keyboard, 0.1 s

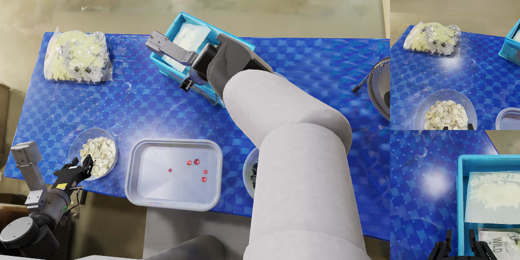R -194 779 359, -41 86 29, 58 1 82, 27. L -466 715 124, -10 71 70, 99 2 12, 32. Camera 869, -21 94 25, 98 22 0

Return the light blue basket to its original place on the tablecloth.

R> f2 w1 x12
